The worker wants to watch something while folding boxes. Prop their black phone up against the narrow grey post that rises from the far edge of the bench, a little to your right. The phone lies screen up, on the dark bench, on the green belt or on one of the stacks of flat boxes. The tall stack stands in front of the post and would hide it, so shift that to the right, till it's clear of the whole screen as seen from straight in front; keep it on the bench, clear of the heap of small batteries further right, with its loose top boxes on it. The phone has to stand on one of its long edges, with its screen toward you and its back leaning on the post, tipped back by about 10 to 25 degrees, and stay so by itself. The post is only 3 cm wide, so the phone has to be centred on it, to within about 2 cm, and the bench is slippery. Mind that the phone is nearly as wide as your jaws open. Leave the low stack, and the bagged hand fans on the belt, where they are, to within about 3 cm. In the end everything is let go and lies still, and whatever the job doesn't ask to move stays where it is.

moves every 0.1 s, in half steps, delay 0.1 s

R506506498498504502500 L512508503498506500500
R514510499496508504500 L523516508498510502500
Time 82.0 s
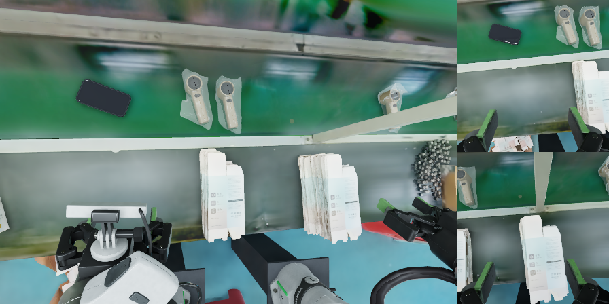C576 R625625226500590545600500500085e610577078 L483627227500590544600501497085e498577080

R526522498491518507500 L547532516494520504484
R540532495489526509500 L568544525492530503484
R546534495487528511500 L574546530492532503488
R553536494487530511500 L582550534492534503485
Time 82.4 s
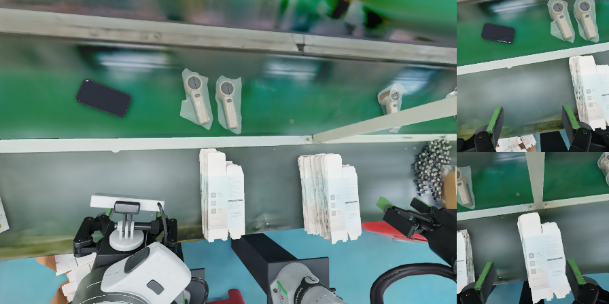C576 R627628226500591542600503493085e609575080 L488631227502591541599503489070e495575081

R552536496485530513500 L584552534492536503488
R554536496485532513500 L585552537492538503487
R554534498485534513500 L587554537490538503481
R554532500485534513500 L587554537490538503487
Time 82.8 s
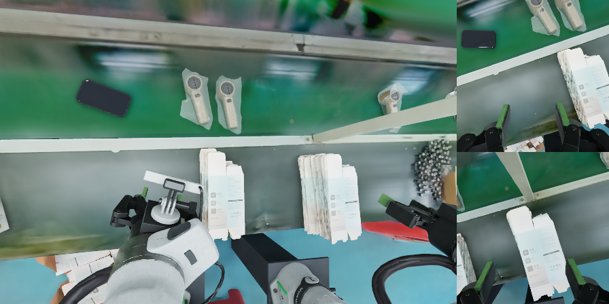C576 R634634224501594535598507479085e606571084 L499638231506593536596505473055e490569089

R554530500485534515500 L589554537490538503490
R556530502485534515500 L589550539490538503487
R556530502485534515500 L589548541490538503487
R554530502485534515500 L589548543490538503491
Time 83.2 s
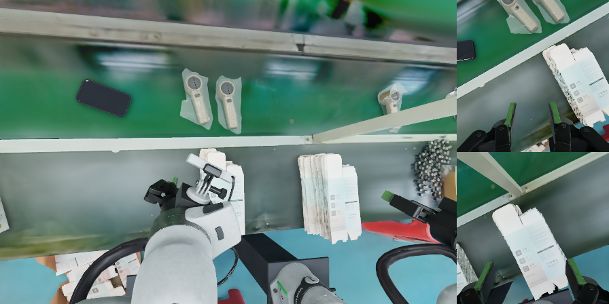C576 R641640223500596528593510464085e605566091 L511647234509595530590505456036e486562100

R554532502485534515500 L589548543490538503487
R554532502485536515500 L591550541490538503487
R554532502485534515500 L591548539490538501487
R554532502485536515500 L594550535492538501483
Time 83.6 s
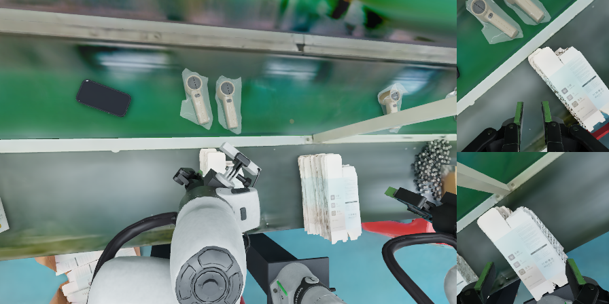C576 R648646223498598521585513449085e605561099 L523655238512596523580505440020e486556113

R554532502485536515500 L594550529492538499488
R554532502485534515500 L590548525494536500491
R554532502485534515500 L593546517494536498494
R554532502485536515500 L593546511496536496494
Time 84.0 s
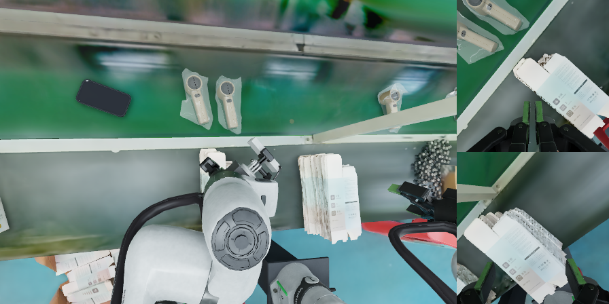C576 R655652222495599515575514435085e606557108 L535663240515597517568503427004e489552127

R552532502485534515500 L592542507498534494495
R550532502485534515500 L590542501501534492500
R548534502483534515500 L591542495501534492500
R544534501483534515500 L589540489501534492500
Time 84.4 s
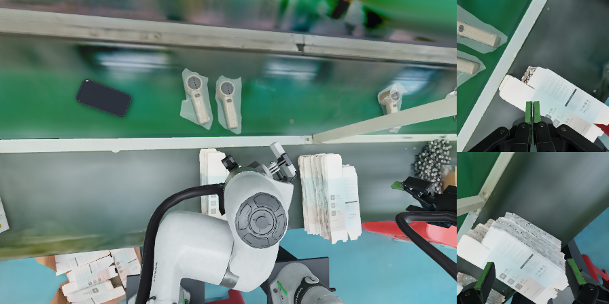C576 R662658222491599510563513424085e609553118 L548670239519597513555500417000e492551136

R538538501483534515500 L590540483503532490500
R532540500483534515500 L590538479505532488500
R528542500485534517500 L590538473505532486500
R520528502487526513500 L564528481505524490500
